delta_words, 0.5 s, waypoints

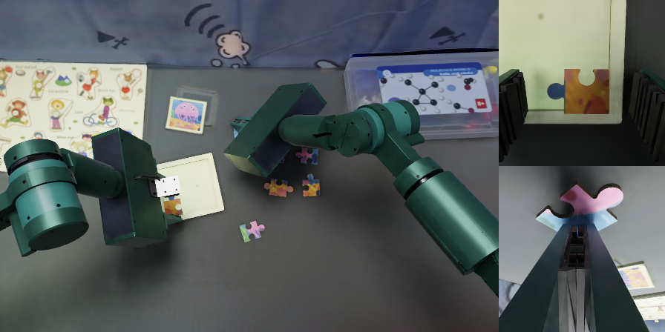R -18 692 281, -45 81 37, -62 1 -78, 2. L -135 677 138, 27 96 5, 23 -1 -97, 55. Camera 714, 0 96 28, 100 0 0

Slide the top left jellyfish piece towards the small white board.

R left 10 down 5 near 40 ccw 3 open 1 L down 1 away 1 tipaway 0 close 1
